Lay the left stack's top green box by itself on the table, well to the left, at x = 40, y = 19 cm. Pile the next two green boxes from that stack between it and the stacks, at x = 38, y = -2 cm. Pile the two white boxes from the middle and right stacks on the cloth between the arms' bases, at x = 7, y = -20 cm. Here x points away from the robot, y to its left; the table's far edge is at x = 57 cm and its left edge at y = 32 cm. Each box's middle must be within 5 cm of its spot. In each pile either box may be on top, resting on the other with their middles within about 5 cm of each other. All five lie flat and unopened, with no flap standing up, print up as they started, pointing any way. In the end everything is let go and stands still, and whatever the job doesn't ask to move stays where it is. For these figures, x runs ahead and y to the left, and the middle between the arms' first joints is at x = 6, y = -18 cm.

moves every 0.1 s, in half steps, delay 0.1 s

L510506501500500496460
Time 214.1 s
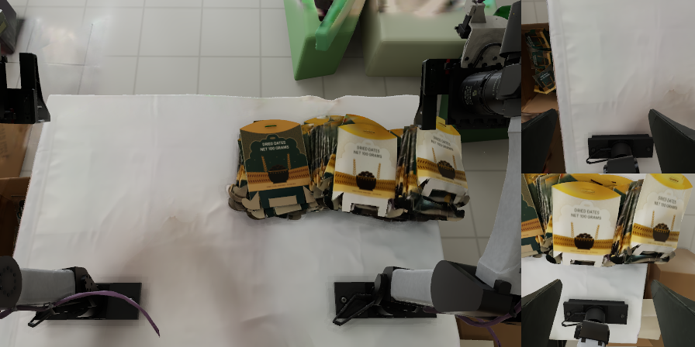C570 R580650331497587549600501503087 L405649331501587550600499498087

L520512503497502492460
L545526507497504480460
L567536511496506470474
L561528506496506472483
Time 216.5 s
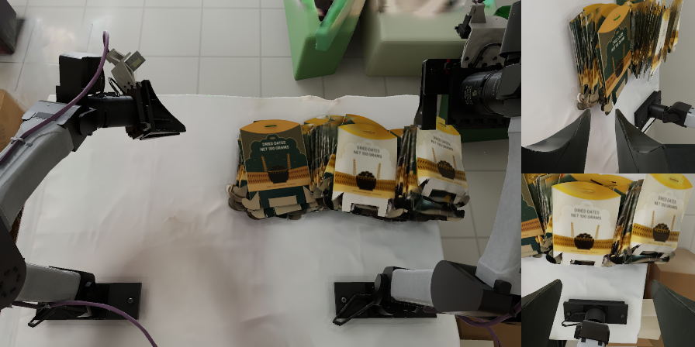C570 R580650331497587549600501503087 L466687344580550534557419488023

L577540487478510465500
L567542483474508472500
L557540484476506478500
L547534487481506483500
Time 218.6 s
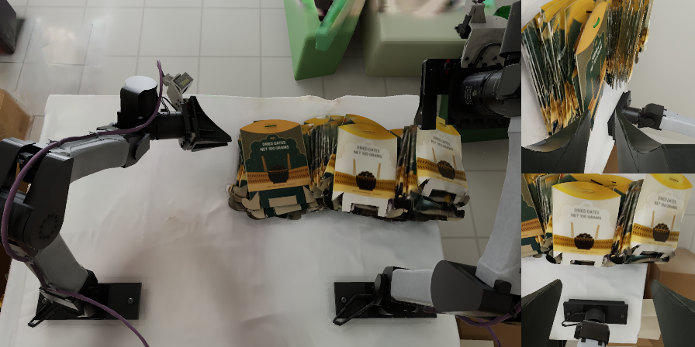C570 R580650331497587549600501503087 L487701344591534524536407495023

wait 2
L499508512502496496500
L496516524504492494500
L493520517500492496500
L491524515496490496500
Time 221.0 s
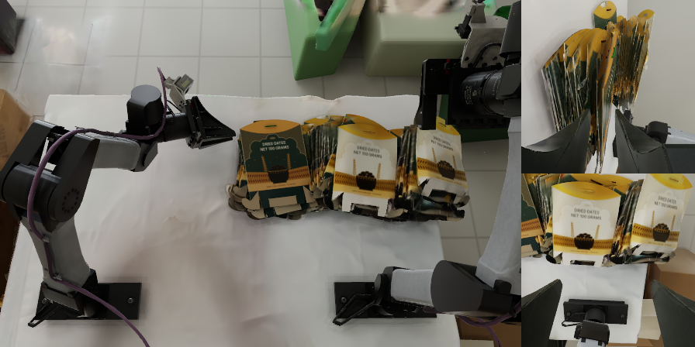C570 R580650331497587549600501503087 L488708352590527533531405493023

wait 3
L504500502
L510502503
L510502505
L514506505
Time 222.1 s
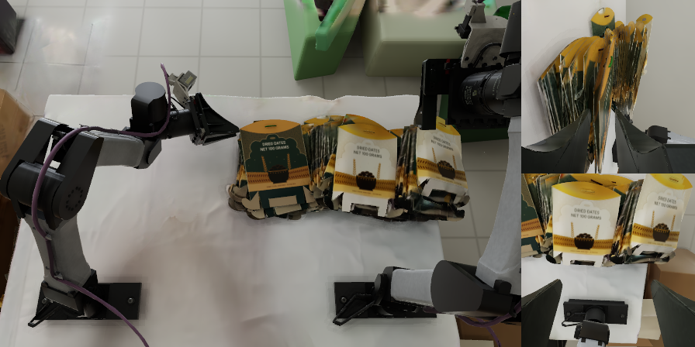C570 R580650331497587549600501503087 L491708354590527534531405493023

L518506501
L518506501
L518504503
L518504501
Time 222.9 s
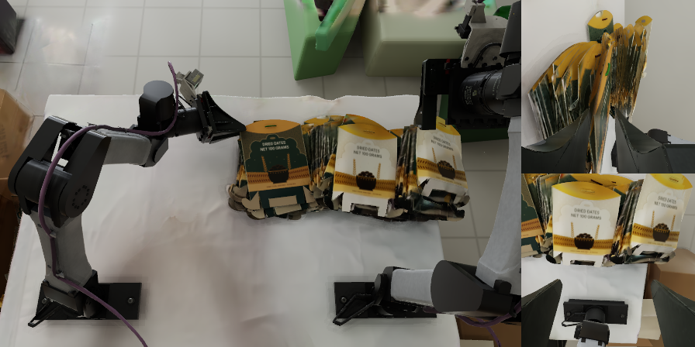C570 R580650331497587549600501503087 L494709355590526534531405493023

L506504496
L506504496
L504504496
L502504498
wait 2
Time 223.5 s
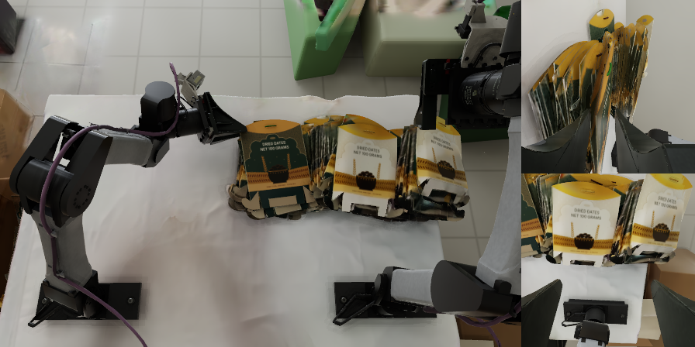C570 R580650331497587549600501503087 L495709354590527534531405493023

L500500500500500500478
L500498500500500500478
L500500500500500500492
hold
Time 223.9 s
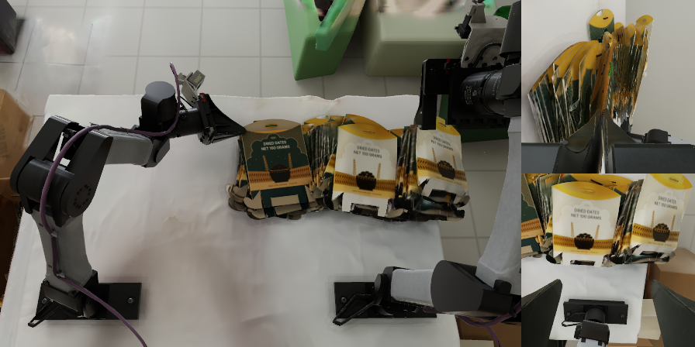C570 R580650331497587549600501503087 L495709355590527534531405493002

hold
hold
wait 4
L496478498494498498499
L494456498490496497499
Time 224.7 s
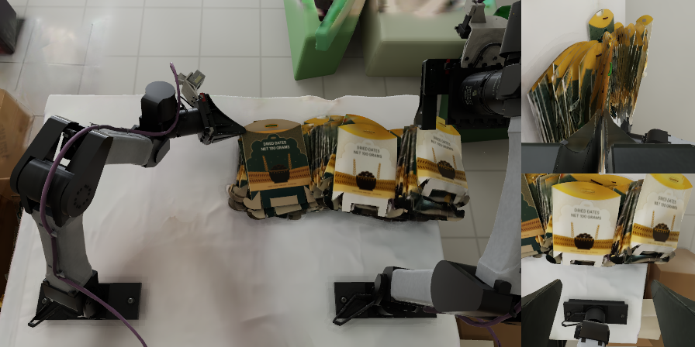C570 R580650331497587549600501503087 L495709355590527534531405493002

L488426499483494493499
L484398501483494489499
L470384504485490487499
L455380509487488487499
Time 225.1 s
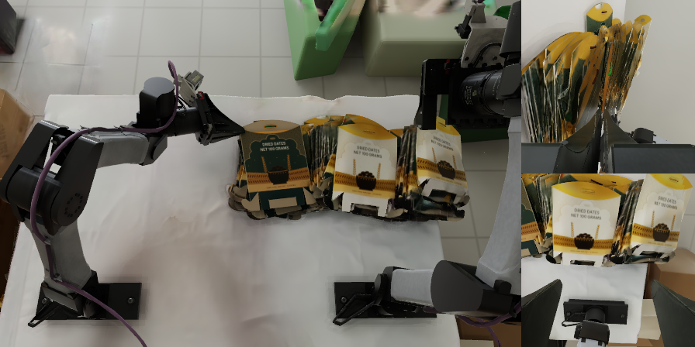C570 R580650331497587549600501503087 L494704353589531532531405506002

L430408509493488488499
L416434506497488490499
L423460495497492492499
L421482483494492496499
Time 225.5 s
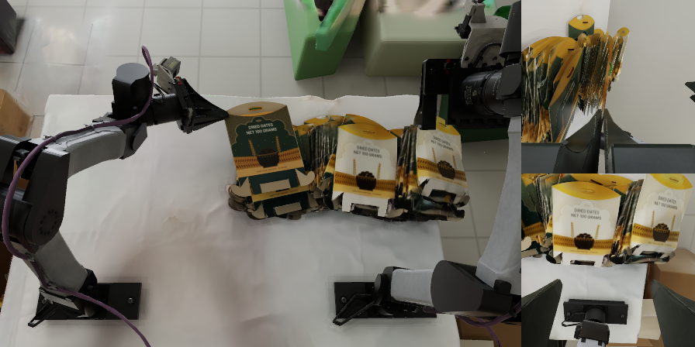C570 R580650331497587549600501503087 L484693356587529539527404511002

L418490480496494496499
L417490482500494498499
L413488482502494500499
L412490480504496500499
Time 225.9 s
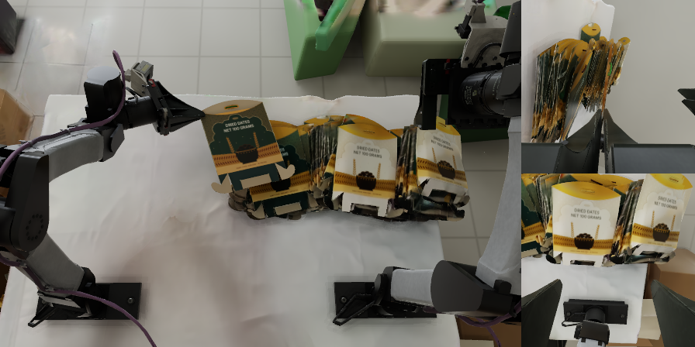C570 R580650331497587549600501503087 L471694356584531544526405518002

L416488480506496500499
L416490480506496500499
L416490478506496500499
L420490480506496500499
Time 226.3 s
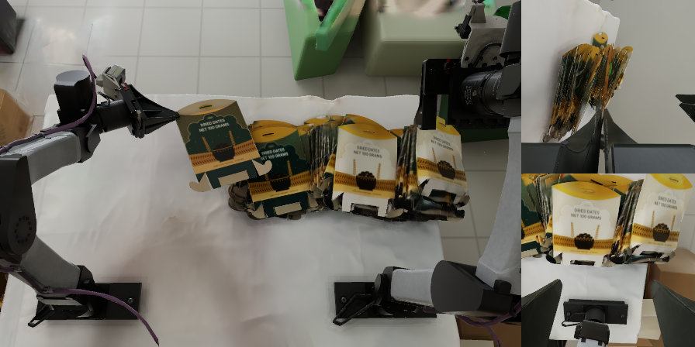C570 R580650331497587549600501503087 L455696356580533549525406522002

L420490478508496499499
L418490478508496499499
L420490478508498499499
L420488480508498499499
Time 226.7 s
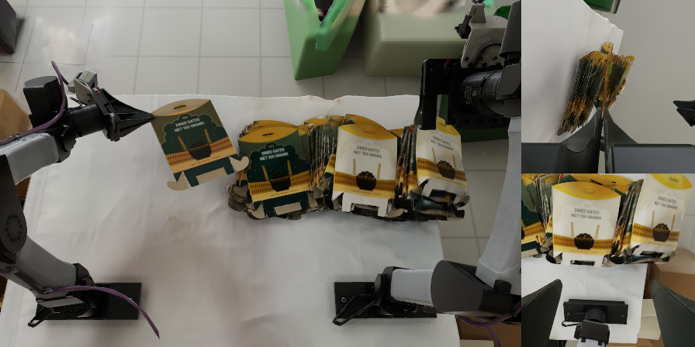C570 R580650331497587549600501503087 L441698355577535554525407526002

L421484483512498501499
L421480491514498501499
L420480498516496503499
L418484498514496503499
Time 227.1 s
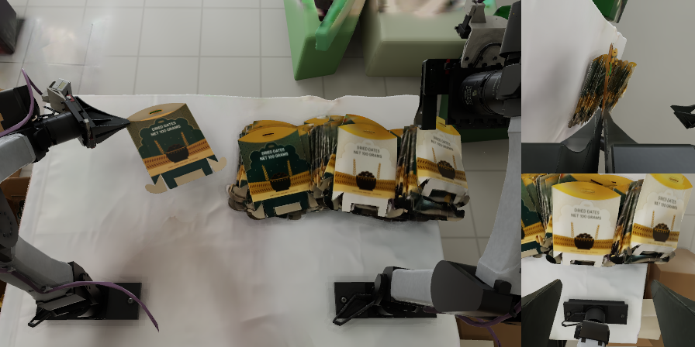C570 R580650331497587549600501503087 L429699354574536557524407528002

L419490496512496501499
L418494496512496501499
L416494496512496501499
L420494498512496503499
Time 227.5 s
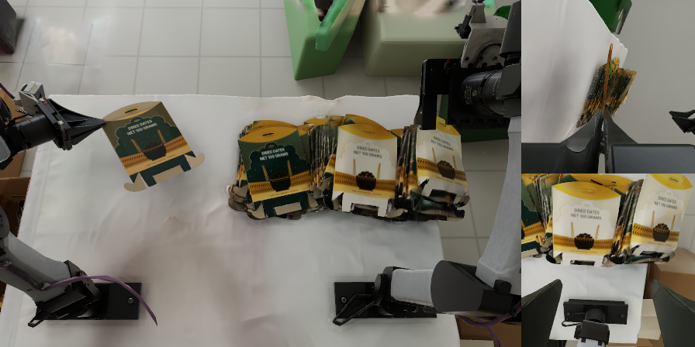C570 R580650331497587549600501503087 L414700353569538561523408531002

L418494500514496503499
L416494500512496503499
L418496498512494503499
L418502498514496503499
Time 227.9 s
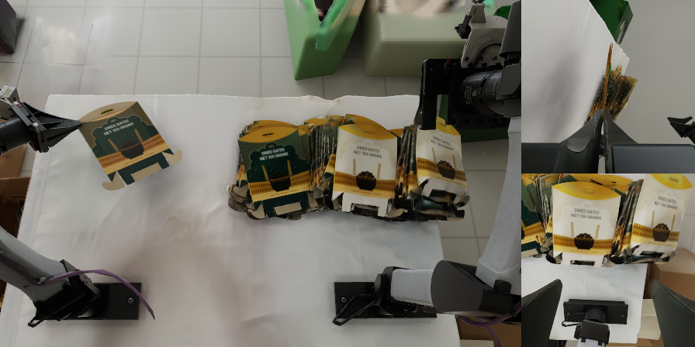C570 R580650331497587549600501503087 L400701353565540565523408533002

L418508498512496501499
L432508499512498501499
L436514498514498501499
L440516498514500501499
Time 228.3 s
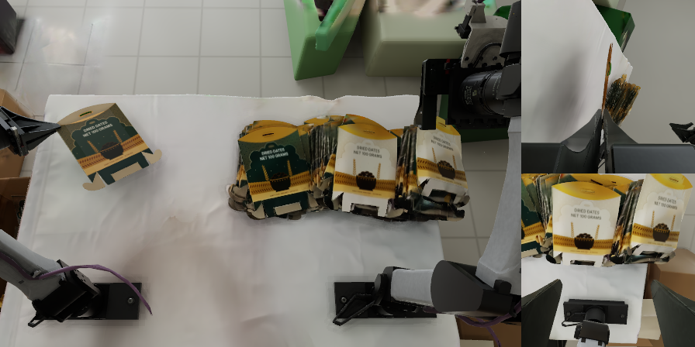C570 R580650331497587549600501503087 L389705353563540567523409533002

L452510499512500499499
L458512499512500499499
L464508499512500499499
L464510499510500499499
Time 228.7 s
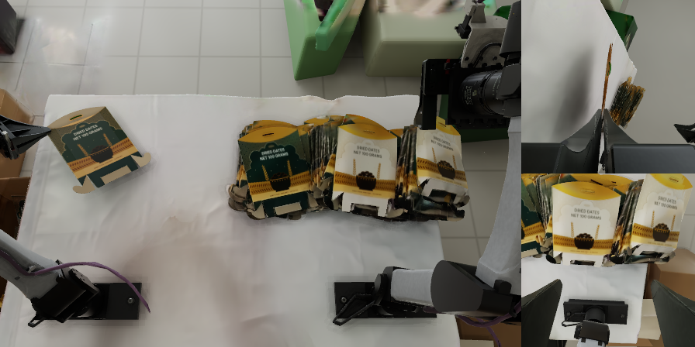C570 R580650331497587549600501503087 L382709353562540567524408532002

L468508496510500497499
L472506498510500497499
L476502500510498497499
L478500500510498497499
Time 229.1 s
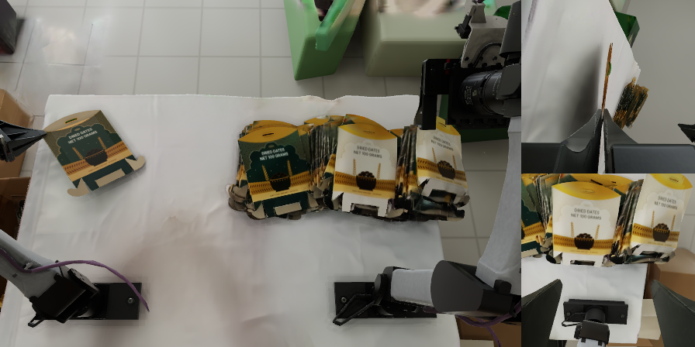C570 R580650331497587549600501503087 L378713353562540567525408531002

L480498499508498495499
L478498500508498495499
L478500498508498495499
L482496497508498495499
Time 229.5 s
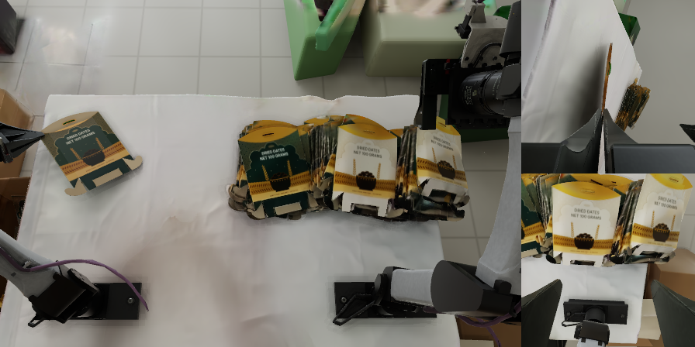C570 R580650331497587549600501503087 L376715353562540567525408531002

L486492499508498495499
L490488499508498495499
L490488499508498495499
L492488499508498495499
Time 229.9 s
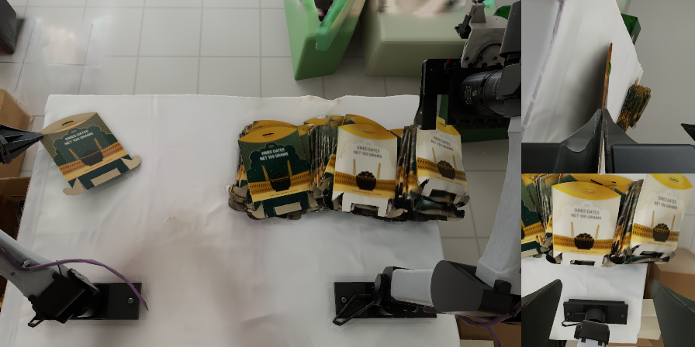C570 R580650331497587549600501503087 L375716353562540567526408531002

L492488499508496495499
L494488498506498496499
L498492498
L500494500
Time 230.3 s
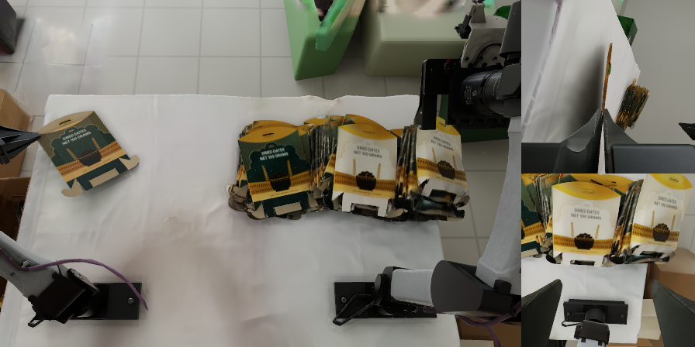C570 R580650331497587549600501503087 L374715353562538569524407529002

hold
hold
hold
hold
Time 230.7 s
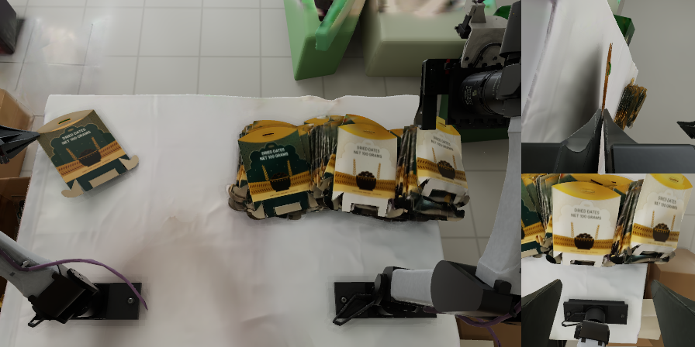C570 R580650331497587549600501503087 L374714353563536569523407528002

L500502500500500500519
L498502500500500500519
L500502500500500500514
hold
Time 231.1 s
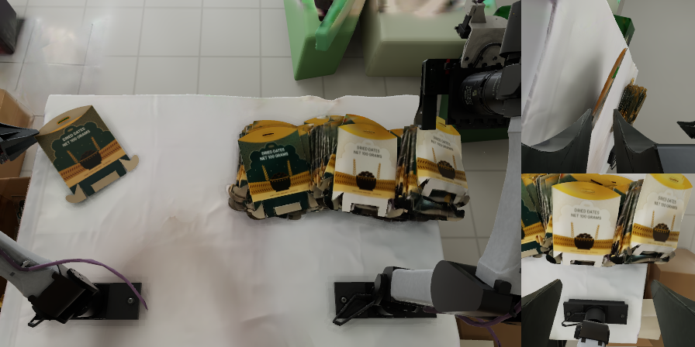C570 R580650331497587549600501503087 L374714353563536569523407528020

hold
hold
L498516496
L493532492
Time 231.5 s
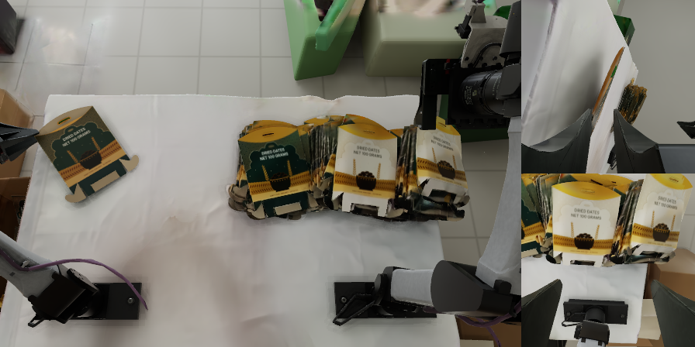C570 R580650331497587549600501503087 L374715353563536569523407528020

L487540485
L481536479
L470510470
L461488463504500506500
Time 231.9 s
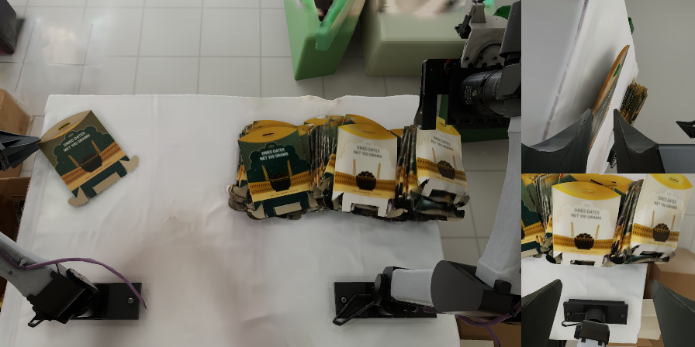C570 R580650331497587549600501503087 L372720349564536568519407531020

L464462468507502510500
L470446478507504514500
L497442486507508514505
L517438489507508514505
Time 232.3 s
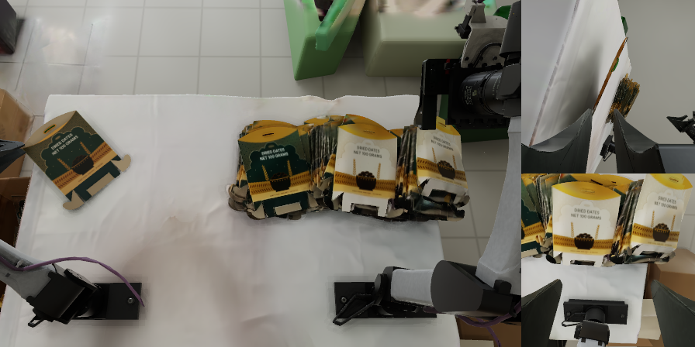C570 R580650331497587549600501503087 L367713344564534569517406530022

L545442491507512516500
L572444491509514513500
L579460488507514510500
L592474492505516508500
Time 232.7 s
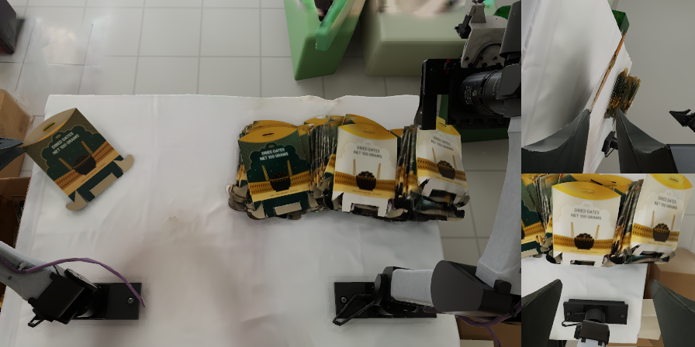C570 R580650331497587549600501503087 L374707343565534568522406527025

L596476493504516506500
L596472493504516504500
L596470493504514502500
L598470491504514502500
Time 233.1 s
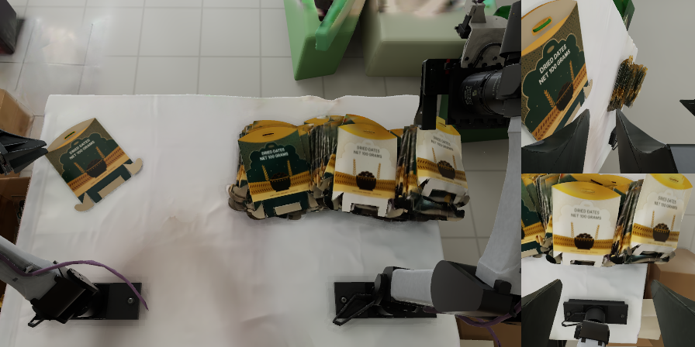C570 R580650331497587549600501503087 L387706342570534563527406521025

L595470489502512500500
L597470489500512498500
L599472489500512498500
L597474487498512496500
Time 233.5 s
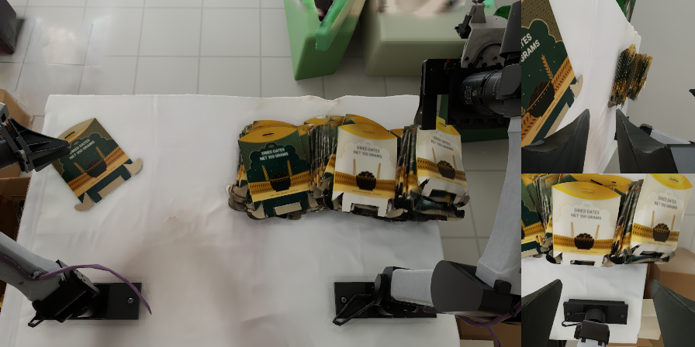C570 R580650331497587549600501503087 L401704341573534559532406515025

L599472485496512494500
L599474485496512494500
L597474483496512494500
L597476481494510494500
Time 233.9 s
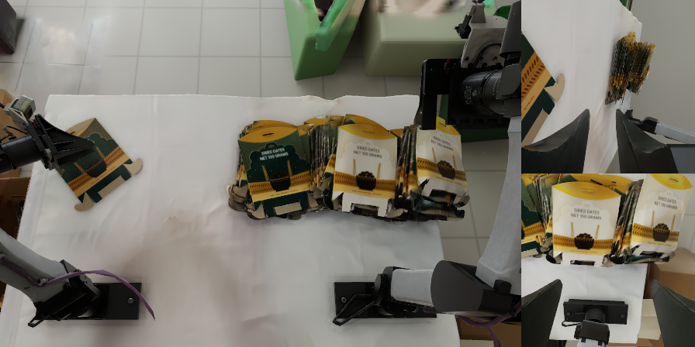C570 R580650331497587549600501503087 L415702341577533554534406509025

L599476481494510494500
L597478479490510495500
L597480477488510495500
L595486479488508497500
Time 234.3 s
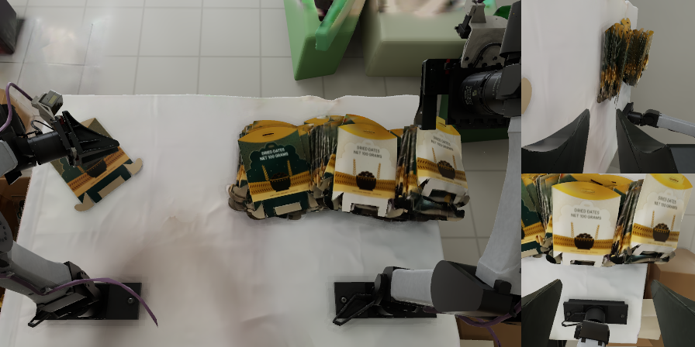C570 R580650331497587549600501503087 L430699340582531548534406502025

L589488480488506499500
L589490480486506499500
L589492482488506499500
L587492482490506501500
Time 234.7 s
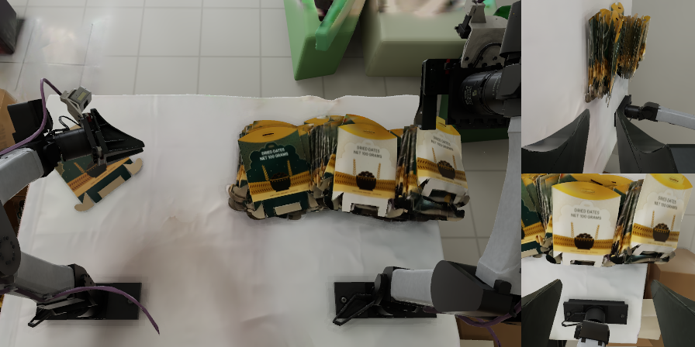C570 R580650331497587549600501503087 L442698339585530543534406498025

L587494480488504501500
L587492482490504503500
L583492484492502503500
L581494486494502504500
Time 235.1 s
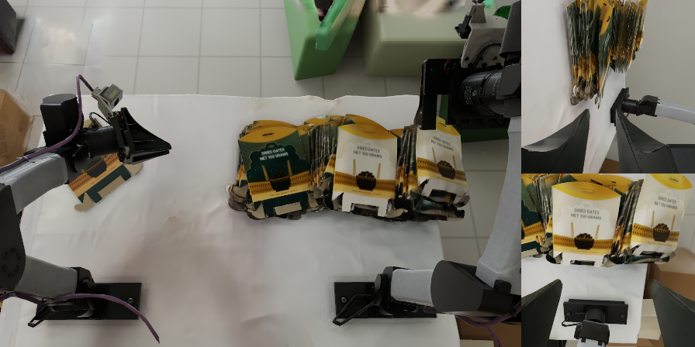C570 R580650331497587549600501503087 L457696337589530536533406496025

L583496488494502504500
L582498490496502504500
L574508497496500504500
L563518506496496504500
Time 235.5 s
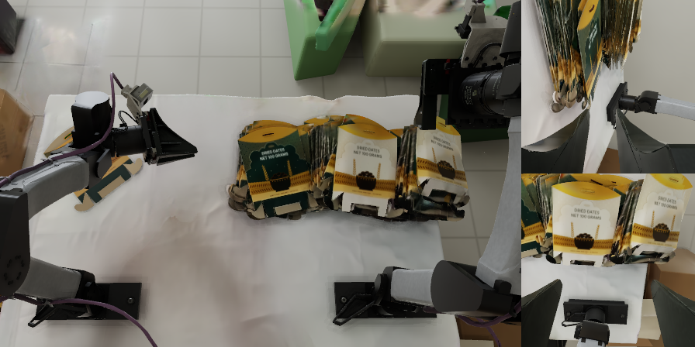C570 R580650331497587549600501503087 L472695335591530529533406492025

L553522510494494504500
L545514513496494504500
L537508515498494502500
L527500514502494502500
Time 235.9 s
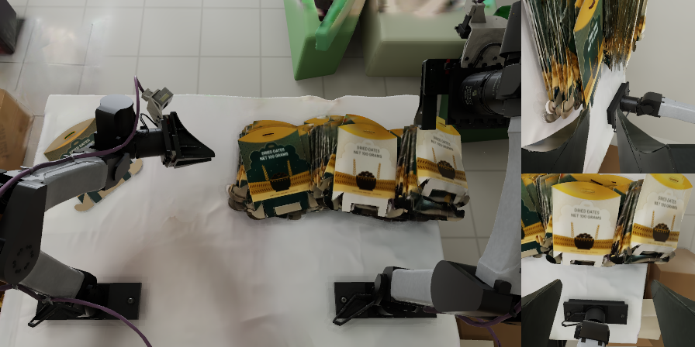C570 R580650331497587549600501503087 L479699335591532527535406494025

L523504512500494502500
L521504513502494502500
L523506512
L521506511
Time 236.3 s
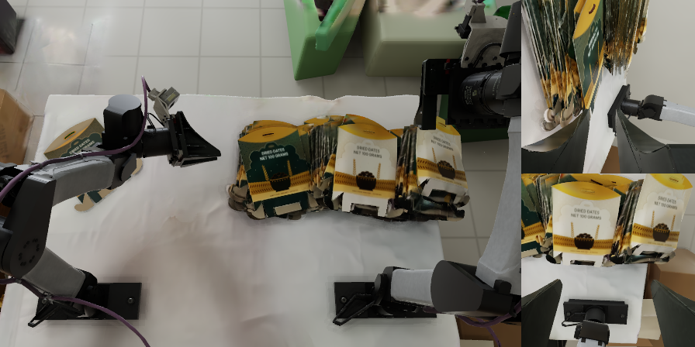C570 R580650331497587549600501503087 L482701336591532527535406493025

L523506510
L521506511
L517502509
L513498509
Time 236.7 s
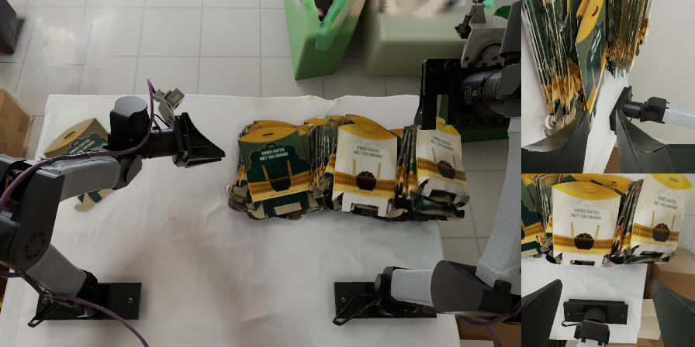C570 R580650331497587549600501503087 L483703336591532527535407494025

L511494509
L511494509
L511494507
L511494507
